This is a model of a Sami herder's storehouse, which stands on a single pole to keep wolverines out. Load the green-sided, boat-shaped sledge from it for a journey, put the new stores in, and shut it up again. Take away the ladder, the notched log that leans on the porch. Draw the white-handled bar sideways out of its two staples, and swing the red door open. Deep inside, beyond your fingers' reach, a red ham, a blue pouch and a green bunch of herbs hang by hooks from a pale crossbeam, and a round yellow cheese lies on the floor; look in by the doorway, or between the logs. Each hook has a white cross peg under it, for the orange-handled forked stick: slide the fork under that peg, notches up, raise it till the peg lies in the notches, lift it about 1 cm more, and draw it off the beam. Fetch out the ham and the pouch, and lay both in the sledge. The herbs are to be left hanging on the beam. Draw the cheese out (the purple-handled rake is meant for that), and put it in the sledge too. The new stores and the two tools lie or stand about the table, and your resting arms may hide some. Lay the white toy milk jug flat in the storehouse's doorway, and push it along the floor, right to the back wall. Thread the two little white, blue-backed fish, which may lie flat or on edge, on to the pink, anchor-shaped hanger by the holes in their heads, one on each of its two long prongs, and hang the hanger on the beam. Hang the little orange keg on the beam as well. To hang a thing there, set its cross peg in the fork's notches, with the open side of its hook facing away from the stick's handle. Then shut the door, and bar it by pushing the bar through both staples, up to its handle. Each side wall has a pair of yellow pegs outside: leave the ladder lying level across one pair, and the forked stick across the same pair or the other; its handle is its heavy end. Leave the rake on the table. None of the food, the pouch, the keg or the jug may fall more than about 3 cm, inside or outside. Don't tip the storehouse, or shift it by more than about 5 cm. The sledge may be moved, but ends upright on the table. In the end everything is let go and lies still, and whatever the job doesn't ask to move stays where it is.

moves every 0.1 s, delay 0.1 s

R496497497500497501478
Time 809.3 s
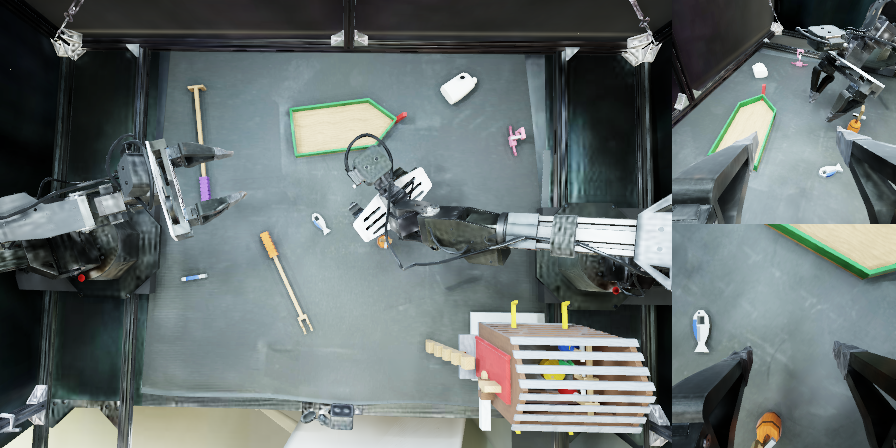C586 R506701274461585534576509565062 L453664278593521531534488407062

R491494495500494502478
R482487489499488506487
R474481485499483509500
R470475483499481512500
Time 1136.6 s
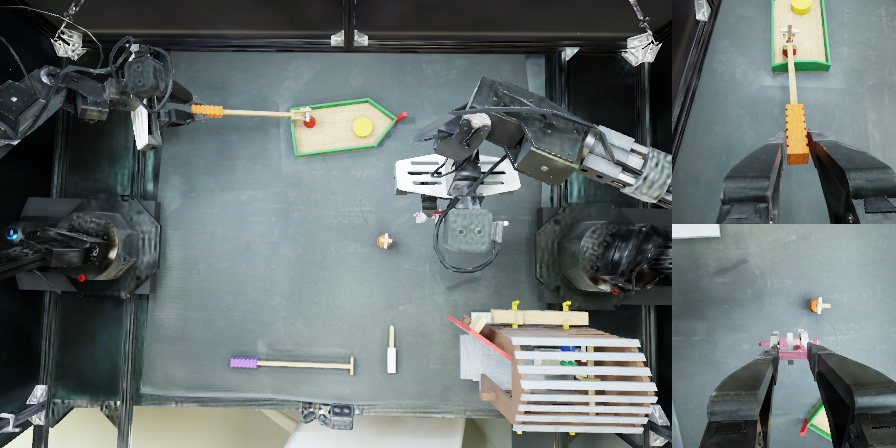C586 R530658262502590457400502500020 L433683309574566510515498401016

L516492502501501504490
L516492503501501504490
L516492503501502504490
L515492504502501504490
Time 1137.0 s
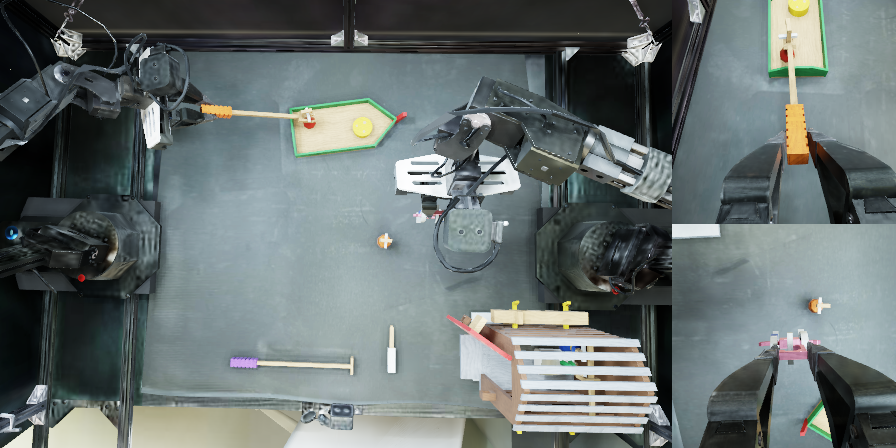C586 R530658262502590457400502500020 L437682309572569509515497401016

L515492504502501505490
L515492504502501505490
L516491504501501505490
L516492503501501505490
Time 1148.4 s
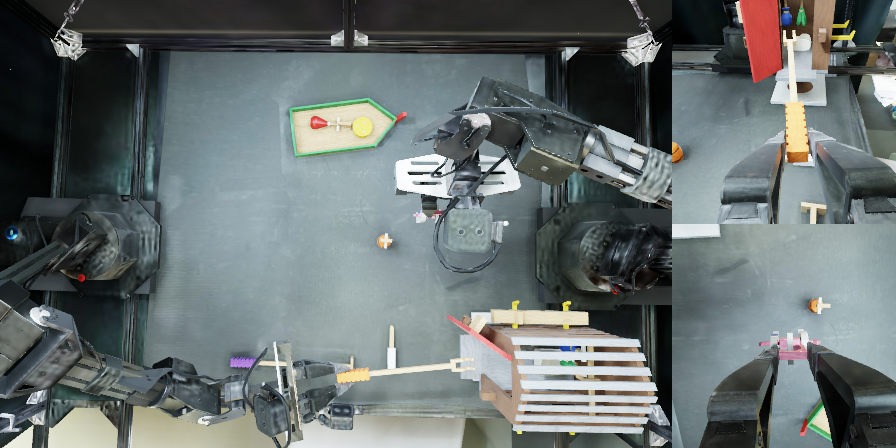C586 R530658262502590457400502500020 L497680197598514515515500401016

L502486495499502496490
L502486495499502496490
L502487495499502497490
L502487495499502497490
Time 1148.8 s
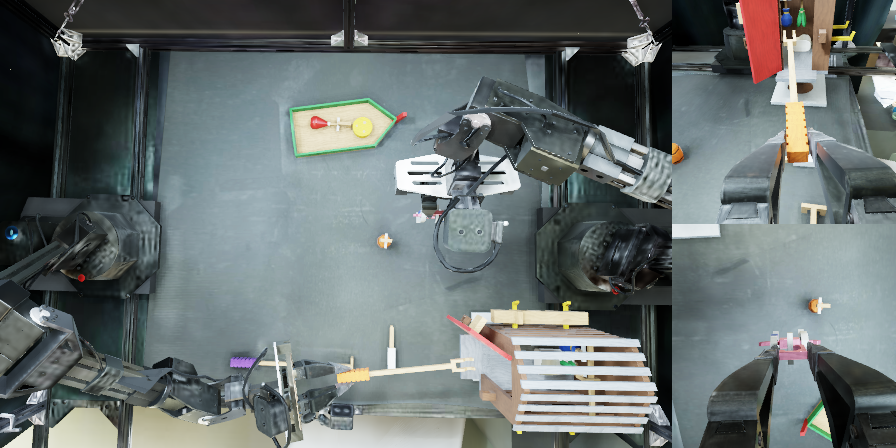C586 R530658262502590457400502500020 L498680197598514515515500401016

L502487495499501497490
L502487496499501496490
L502486495499502496490
L502486495499502496490
L502487495499502497490
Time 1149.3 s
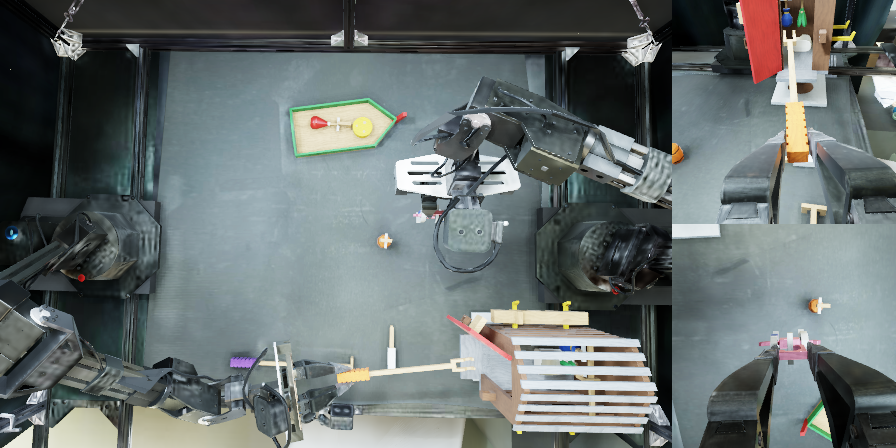C586 R530658262502590457400502500020 L498680197598514515515500401016

L502487495499501497490
L502487495499501497490
L502487495499502497490
L502487495499502496490
L502487495499502496490
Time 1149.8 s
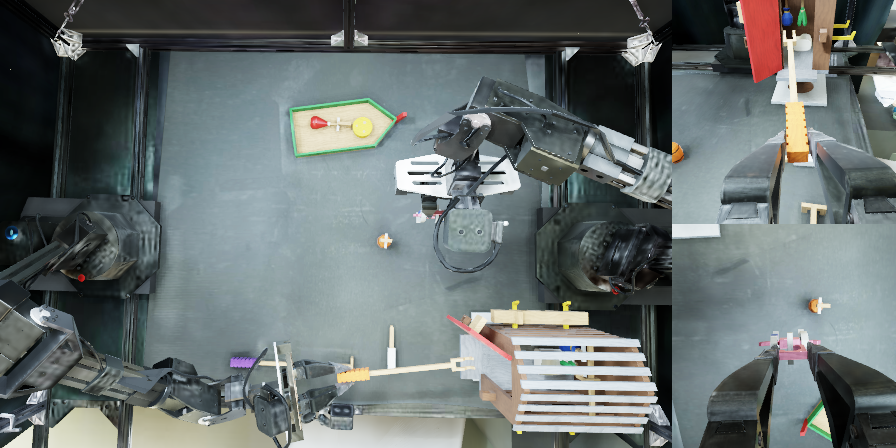C586 R530658262502590457400502500020 L498680197598514515515500401016

L502487496499501496490
L502487496499501497490
L502487495499502497490
L502487495499502497490
L502487495499502497490
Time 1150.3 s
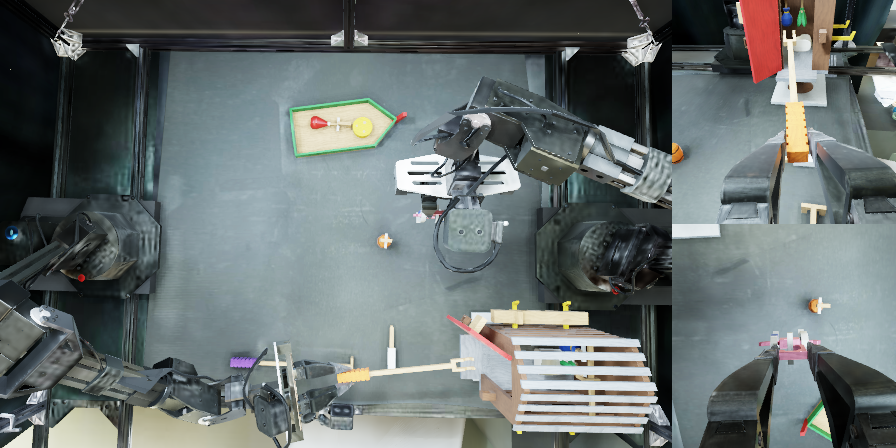C586 R530658262502590457400502500020 L498680197598514515515500401016

L502487495499502496490
L502486496499501496490
L502487496499501496490
L501488496499501497490
L502488495499502497490
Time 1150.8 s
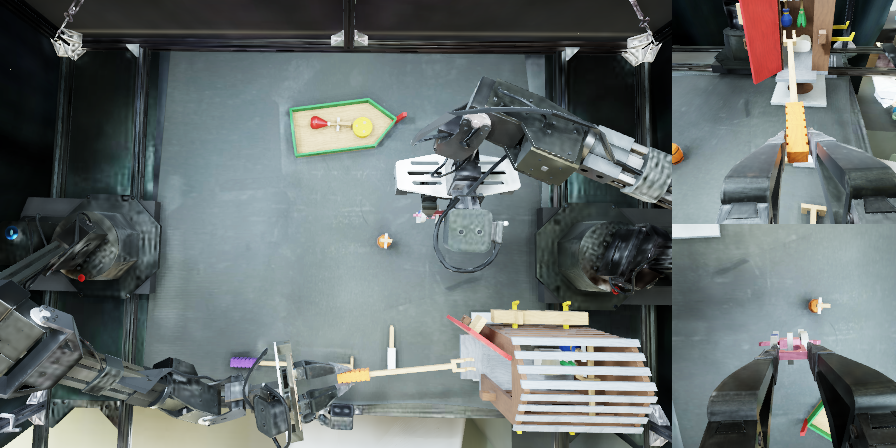C586 R530658262502590457400502500020 L498680197598514515515500401016

L502488495499502497490
L502487495499502497490
L502487496499501496490
L502487496499501497490
L505486495499502496490
L509488496499502497490
L518487497499501497490
L525487497499501497490
L529487497499501496490
L531487498500501496490
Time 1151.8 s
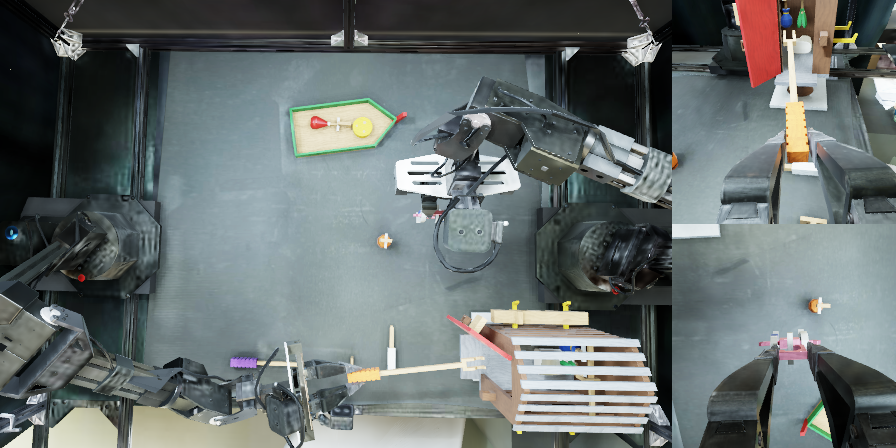C586 R530658262502590457400502500020 L503680197598514515516499401016

L531486498500502496490
L530486497500502497490
L528485499500502497490
L525484500500502496490
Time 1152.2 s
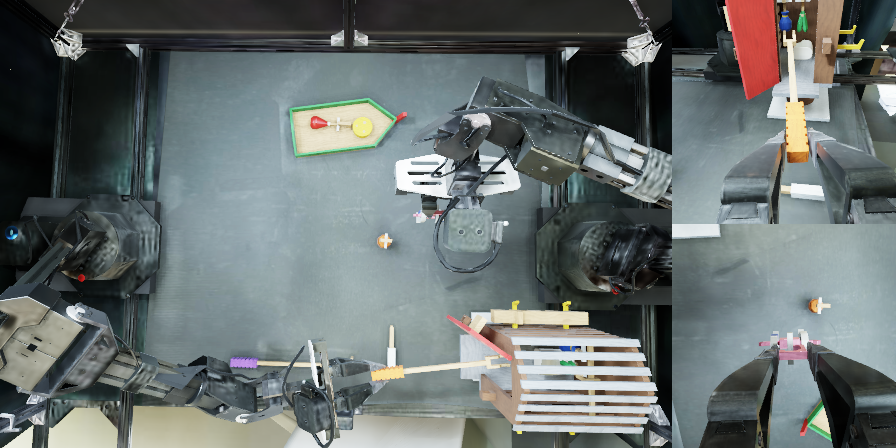C586 R530658262502590457400502500020 L513681198598514515516499401016

L523484502499501496490
L522484503500501496490
L515483500500502496490
L513483500500502496490
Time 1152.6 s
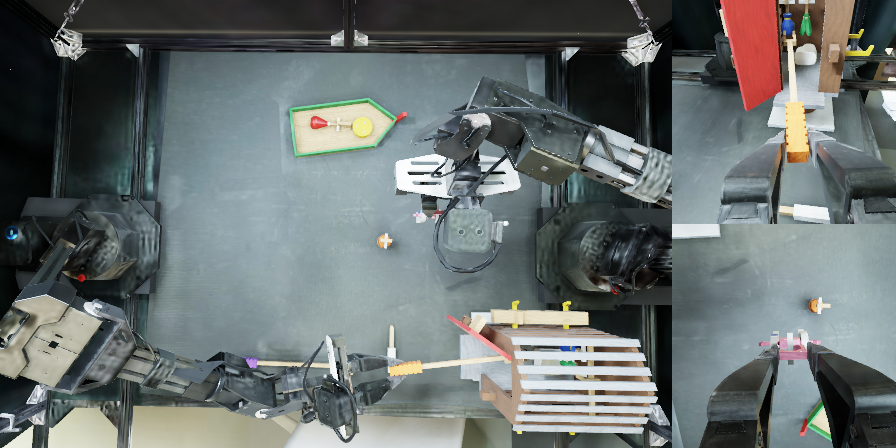C586 R530658262502590457400502500020 L519681200598514516516499401016

L513483499500502496490
L511483498500502496490
L511482499500501496490
L511482498500501496490
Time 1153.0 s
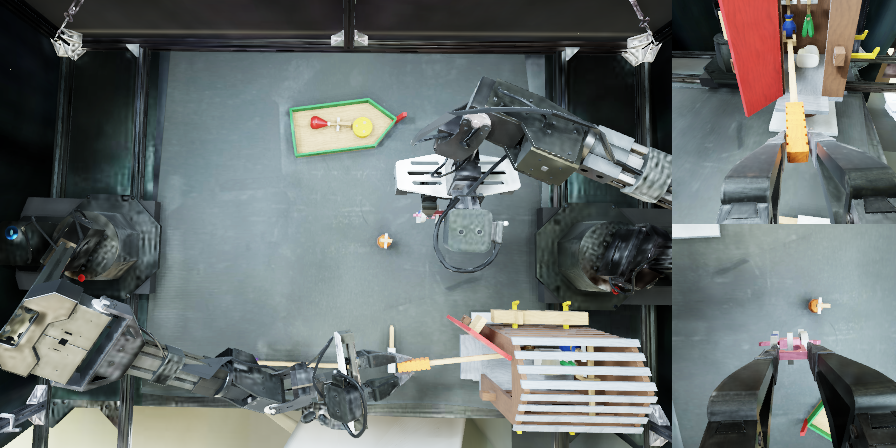C586 R530658262502590457400502500020 L523681201598514515516499401016

L510482498500502496490
L510483499499502496490
L510482499499501496490
L510482498499501496490
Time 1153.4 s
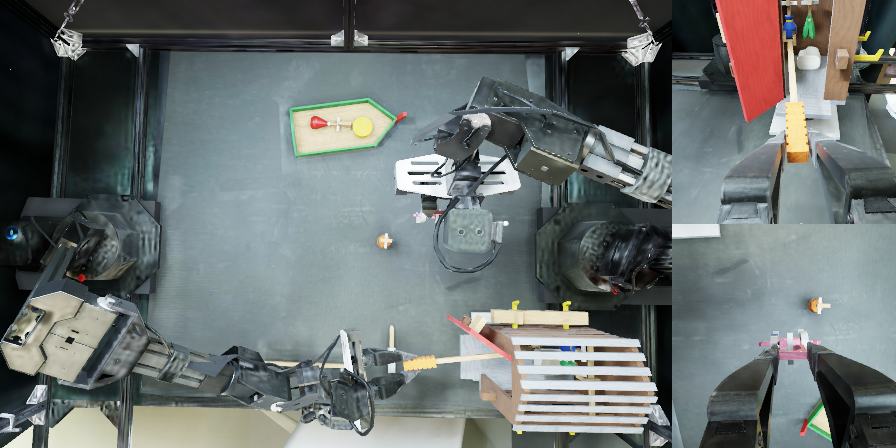C586 R530658262502590457400502500020 L525681202598514515515499401016

L508482497500501496490
L505483497500502496490
L504482497500501496490
L503482497499501496490
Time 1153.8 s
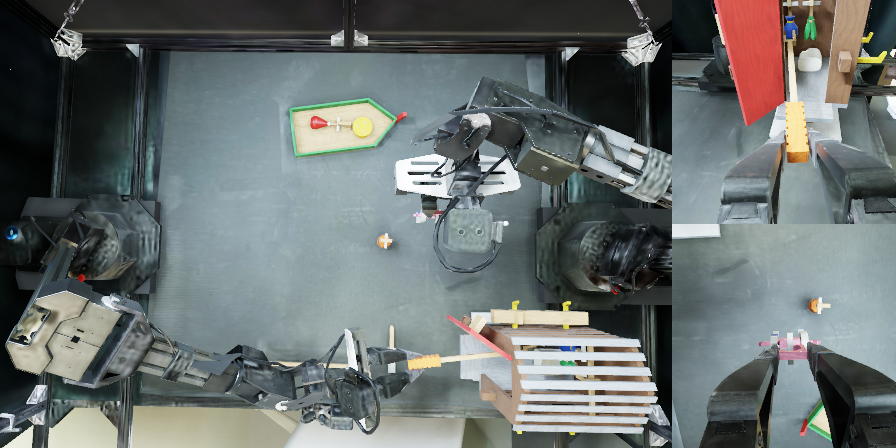C586 R530658262502590457400502500020 L527681202598514515515499401016

L503481496499501496490
L503481496499502496490
L503481497500501496490
L503481496500501496490
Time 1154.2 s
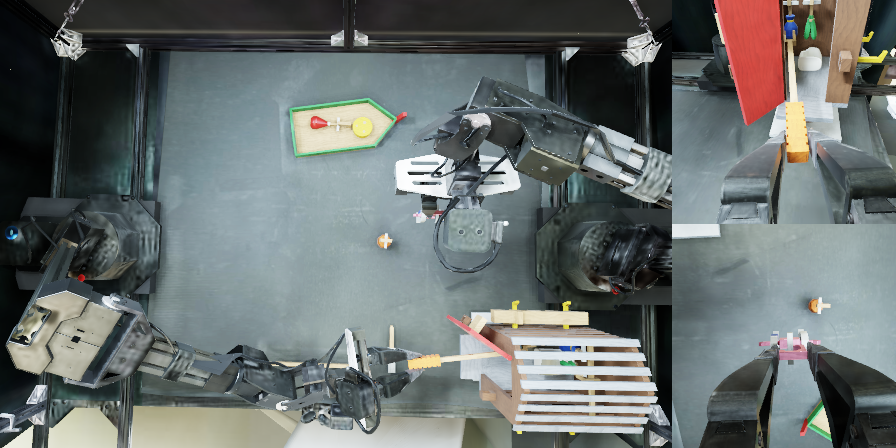C586 R530658262502590457400502500020 L527682202598515515515499401016

L503481496499501496490
L503481496499501495490
L503480496500502495490
L503481496500502496490
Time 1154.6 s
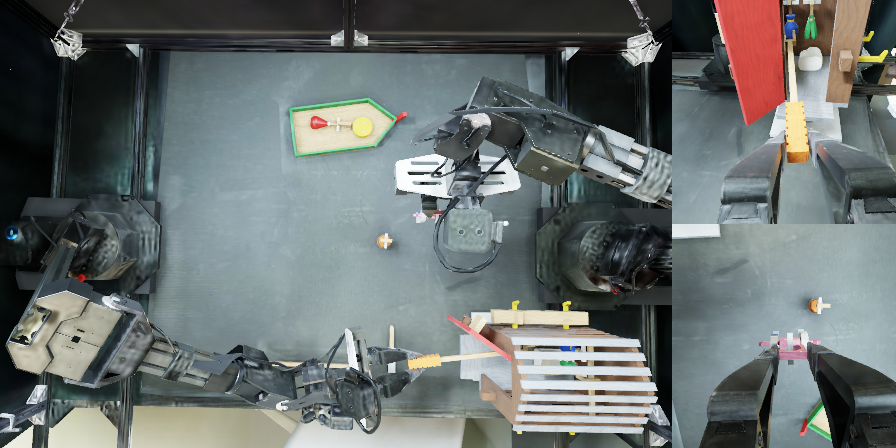C586 R530658262502590457400502500020 L527682202598515515515500401016

L502482497499501496490
L502482497499501496490
L502480497499501496490
L502481497499501496490
L502481497499501496490
L502481497499501496490
L502481497499501495490
L502481497499501495490
L502481497500501496490
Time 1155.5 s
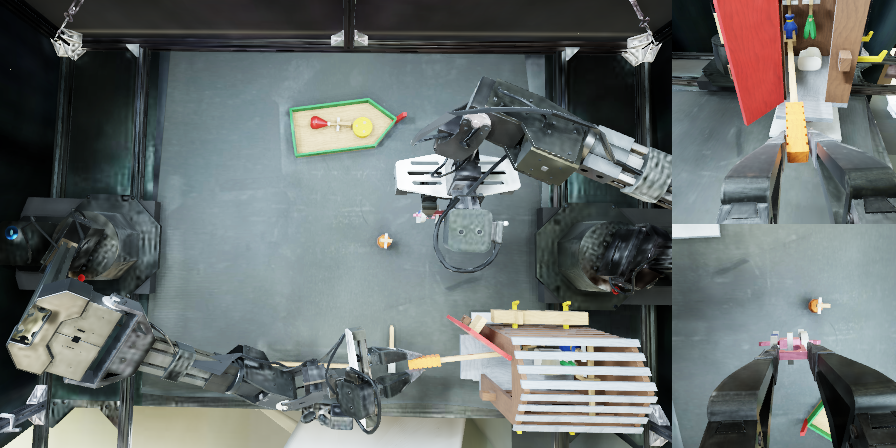C586 R530658262502590457400502500020 L527682202598515515515499401016

L502481497500501496490
L502482497499501496490
L502482496499501496490
L502481496500501496490
L502486497500501497490
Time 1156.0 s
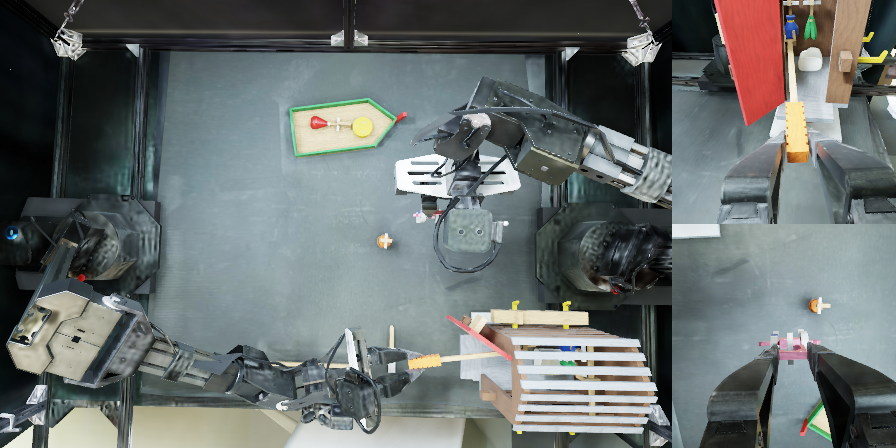C586 R530658262502590457400502500020 L527682202598515515516499401016

L501495498500501499490
L500499499500500500490
L501495499
L501491499
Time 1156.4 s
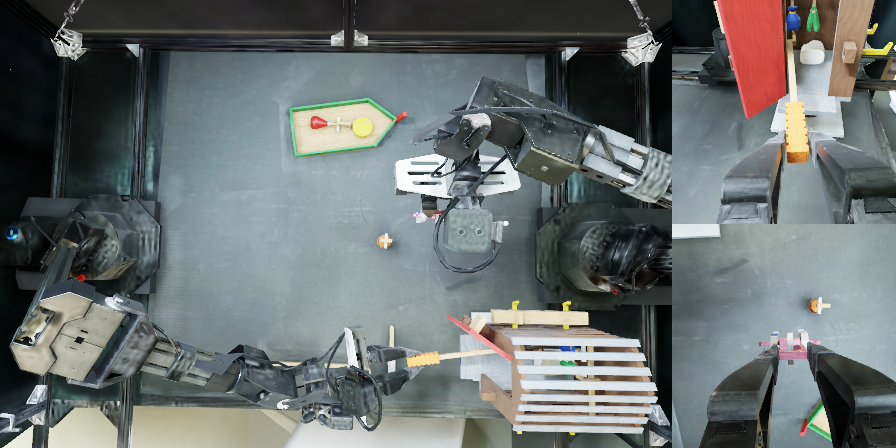C586 R530658262502590457400502500020 L526684203597517516516500401016

L501488498500501497490
L501487498500501497490
L501486498500501497490
L501486498500501497490
L501486498500501497490
L501486498500501497490
L501487498500501497490
L501487498500501497490
L501486498500501497490
L501487498500501497490
L501486498500501497490
L501486498500501497490
L501486498500501497490
L501487498500501497490
L501486498500501497490
L501486498500501497490
L501486498500501497490
L501486498500501497490
L501486498500501497490
L501487498500501497490
L501486498500501497490
L501486498500501497490
L501487498500501497490
L501487498500501497490
L501487498500501497490
L501487498500501497490
L501486498500501497490
L501486498500501497490
L501487498500501497490
L501488498
L501487498500501497490
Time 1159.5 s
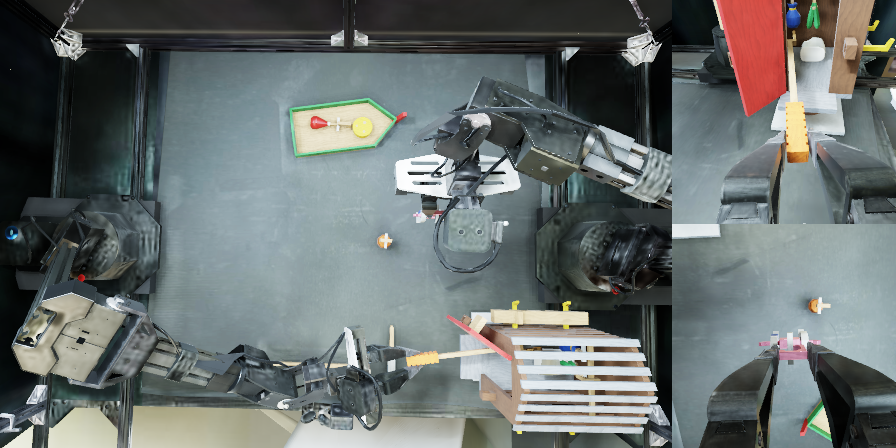C586 R530658262502590457400502500020 L526685203597517516516500401016

L501488498
L501488498
L501488498
L501488498
L501488498
L501489498
L500489498
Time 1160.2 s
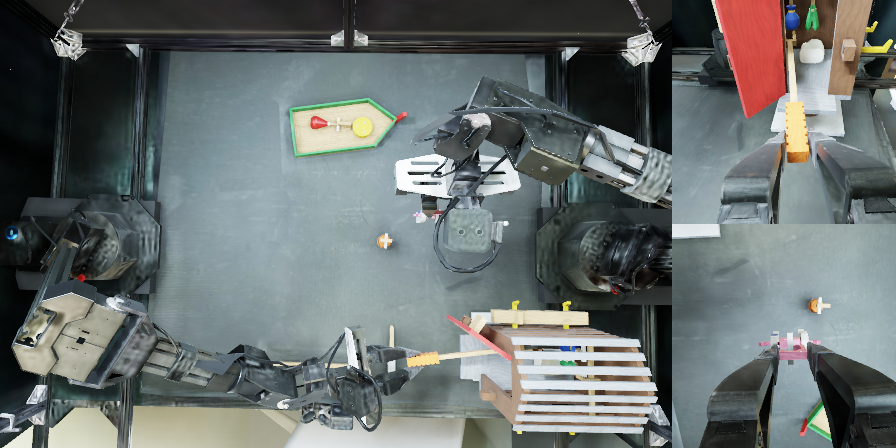C586 R530658262502590457400502500020 L527684203597516516516501401016

L500490499
L500491500
L500490499
L500491499
L500491500
L500491499
L500491499
L500491499
L500491499
L500491499
L500491499
L500494499
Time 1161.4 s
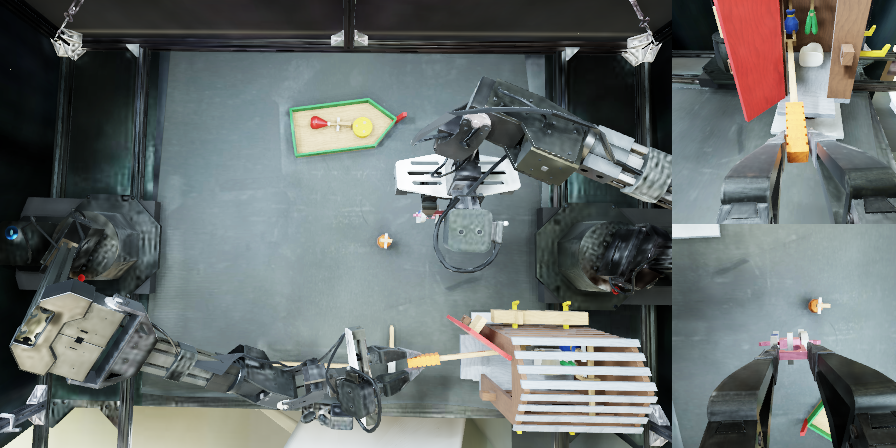C586 R530658262502590457400502500020 L527683203598515516516500401016

L500497499
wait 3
L500498499
L501499500
L502497500
L503495500
L504493499
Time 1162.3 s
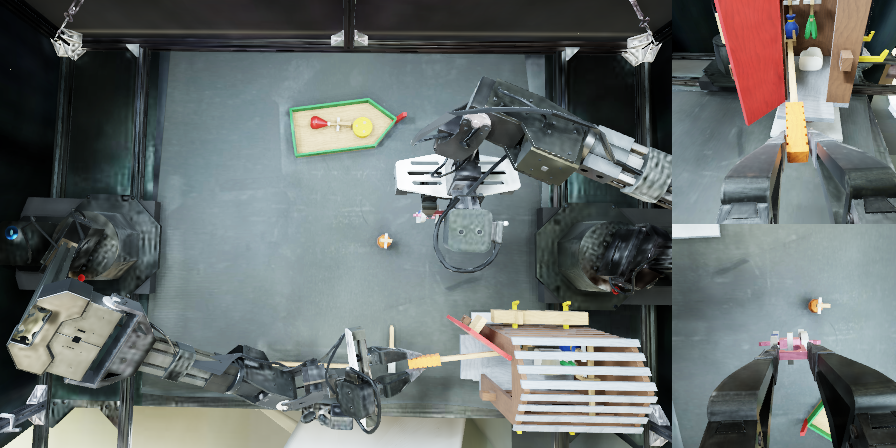C586 R530658262502590457400502500020 L527682202598515516516500401016

L505492499
L505493499
L505493500
L505492501
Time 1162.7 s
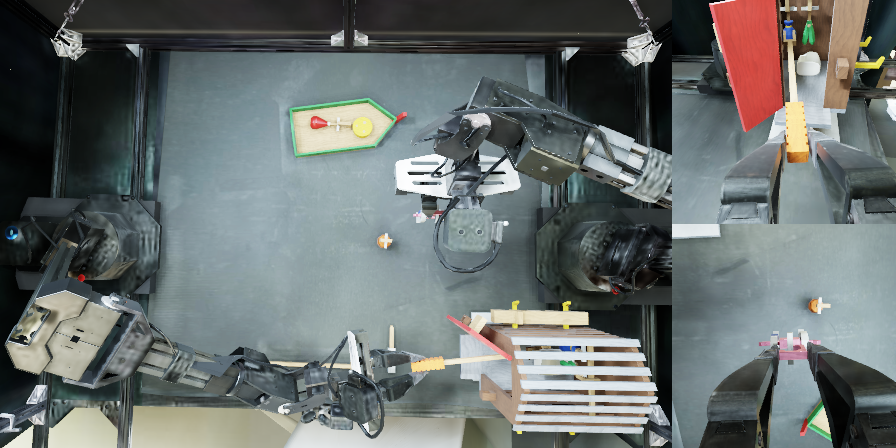C586 R530658262502590457400502500020 L528680202598515515515500401016

L505493501
L506492502
L506493502
L504495502
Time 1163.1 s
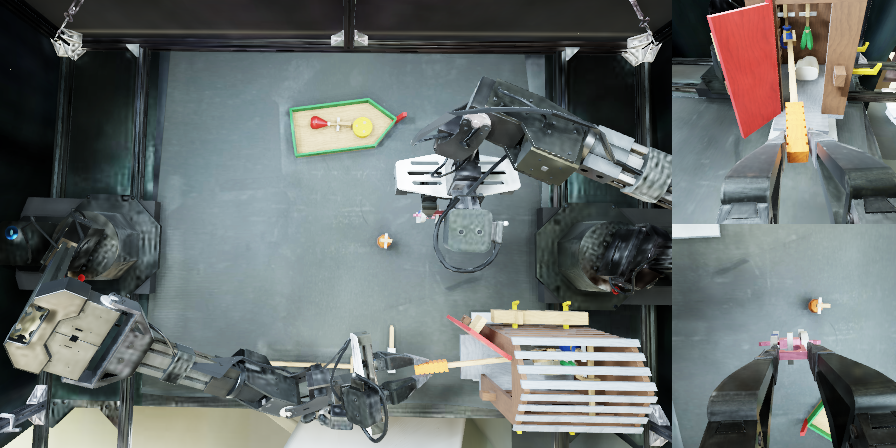C586 R530658262502590457400502500020 L529678201598515515515500401016

L503496502
L502497503
L502498503
L502498503
L502498503
L502498503
L502499502
L502498502
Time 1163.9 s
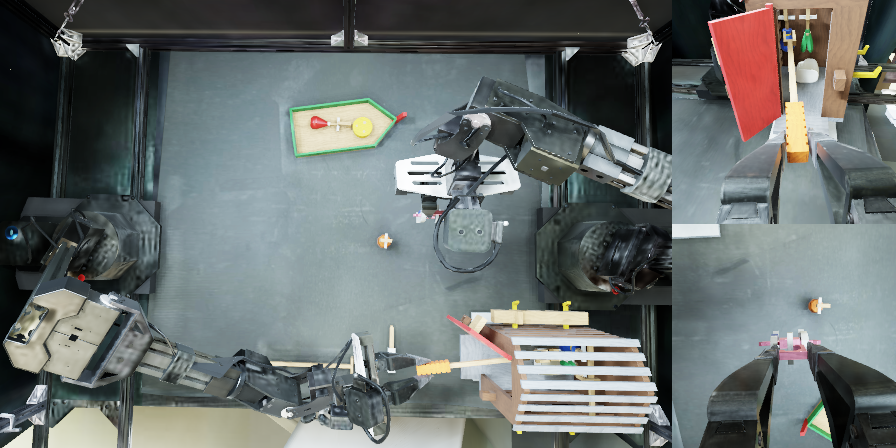C586 R530658262502590457400502500020 L529677201598515515515500401016

hold
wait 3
L502499500
L503499501
L505499501
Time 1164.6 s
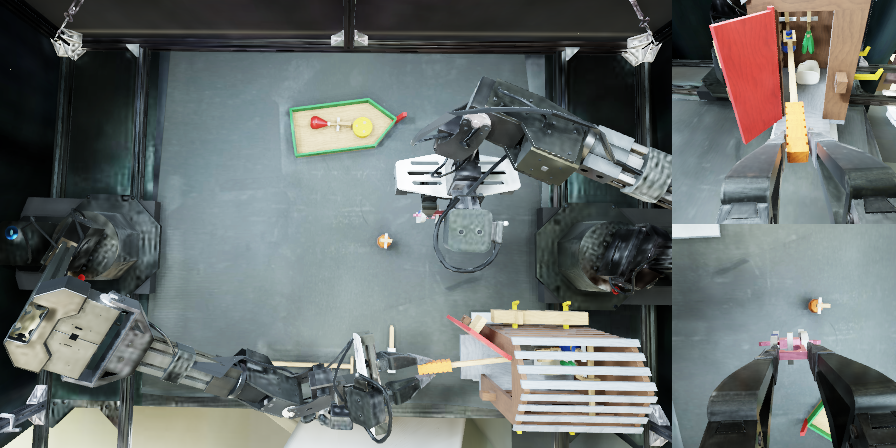C586 R530658262502590457400502500020 L530676202598514515515500401016

L506500502
L508501501
L508502502
L509505501
